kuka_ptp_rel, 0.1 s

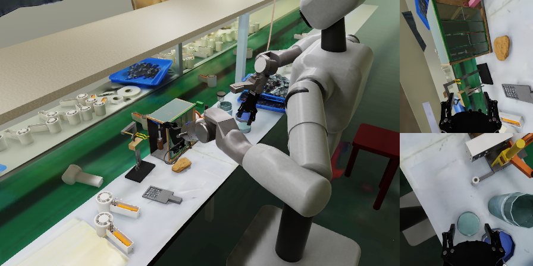R joints 65 62 -87 -121 63 59 5, 337 -141 59, 17 30 -94, 88 -47 1, 69. L joints 64 64 -50 -133 23 5 -32, 404 328 199, 78 -21 -58, -54 22 -81, 70. Camera -187 1022 825, 46 -69 -56, -84 -55 -1

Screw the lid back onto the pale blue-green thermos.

R: PTP_REL {A1 0.04, A2 0.00, A3 -0.06, A4 0.03, A5 0.05, A6 0.02, A7 -0.01}
R: GRIP(70.0)
L: PTP_REL {A1 0.88, A2 -1.92, A3 4.83, A4 -0.12, A5 2.70, A6 -2.47, A7 7.24}
L: GRIP(69.9)
